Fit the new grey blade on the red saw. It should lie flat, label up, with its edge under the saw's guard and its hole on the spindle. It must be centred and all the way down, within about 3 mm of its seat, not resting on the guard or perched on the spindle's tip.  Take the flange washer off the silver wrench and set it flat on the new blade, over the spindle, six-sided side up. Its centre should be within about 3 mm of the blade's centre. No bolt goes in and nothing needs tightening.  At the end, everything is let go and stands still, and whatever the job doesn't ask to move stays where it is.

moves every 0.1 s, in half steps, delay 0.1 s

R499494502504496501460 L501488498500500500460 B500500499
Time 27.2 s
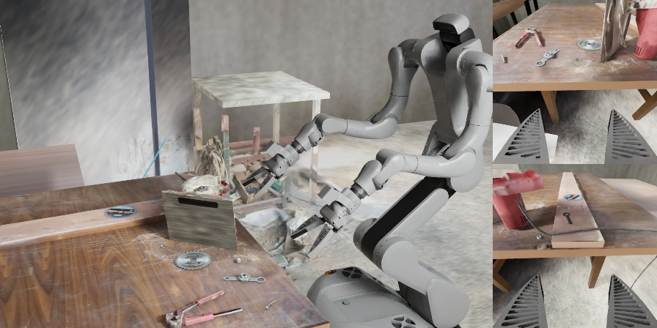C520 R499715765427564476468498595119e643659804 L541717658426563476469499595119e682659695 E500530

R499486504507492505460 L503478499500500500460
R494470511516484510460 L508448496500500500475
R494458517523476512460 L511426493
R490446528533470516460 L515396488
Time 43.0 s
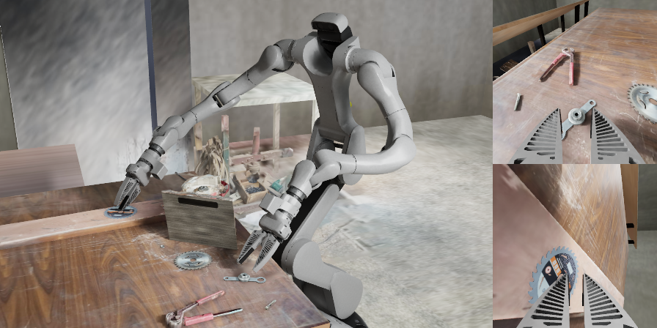C520 R379712719454557432469418452024e483641829 L497712618442563448434501575031e625641680 E500530

R499514499 L482508481499506501495
R500514500 L486506482
R501514501 L490506488497502500500
R506514508 L491504495
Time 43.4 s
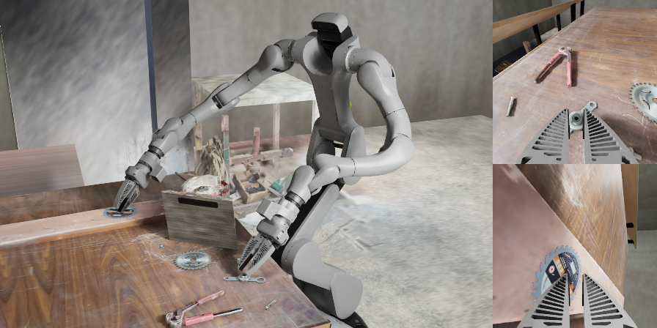C520 R379713718454556431469417453023e483641828 L495715615441563450436502577026e623640679 E500530

R512514516 L494502497
R517514532 L496502499
R519512544 L496504499
R519514550 L494504500
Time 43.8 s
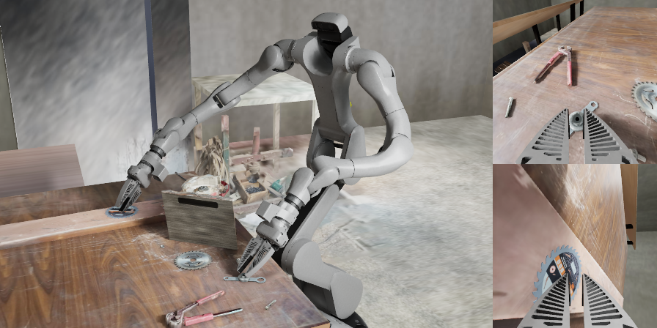C520 R381713722455556431470417453022e484641832 L495716615441563449437502577026e623640679 E500530

R521514551 L494504500
R521514551 L494504500
R519514550 L497504500
R519514547 L499504501
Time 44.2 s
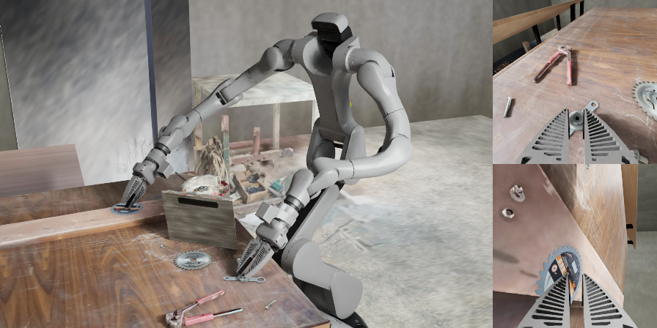C520 R385713730455556431470417453022e486639840 L495716615440562449436502577026e622640679 E500530

R518512543 L499504501
R513512533 L500504503
R510514525 L500504503
R503500514 L499502504
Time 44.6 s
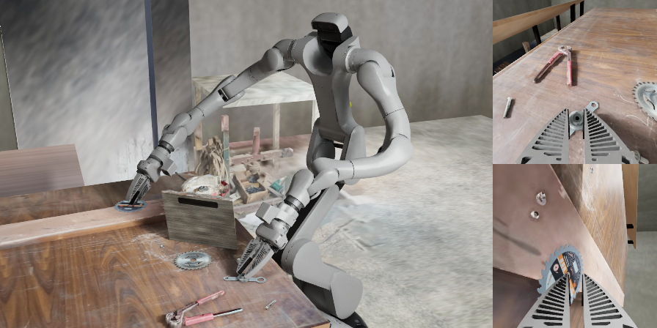C520 R387713735455556431470417453022e488637846 L494716615440562449436502577026e622640679 E500530

R500488508 L500502503
R505482521496496502500 L500504503
R512480538490492505500 L500504503
R524494560487488505500 L500502503
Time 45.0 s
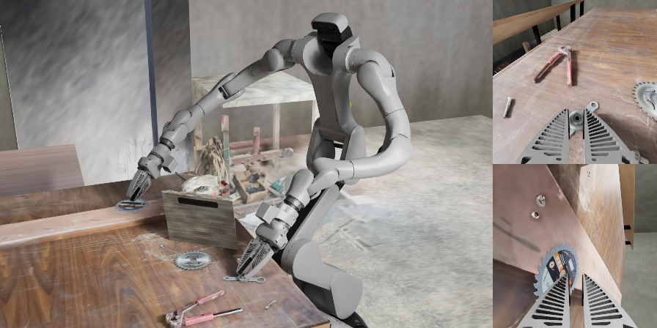C520 R388709739456553428473415455022e488634850 L494716615440562449436502577026e622640679 E500530

R529500572485486508500 L499502504
R529508572486488506500 L499504504
R527514568487488505500 L500504503
R516528542492492503500 L500502503
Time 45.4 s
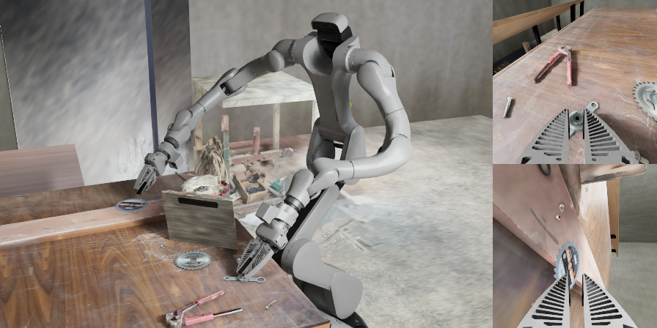C520 R393707751460541418482409463022e490632855 L494716615440562449436502577026e622640679 E500530

R508546521 L500502503
R497528500 L499504504
R496518496 L499504504
R496506496 L500502503
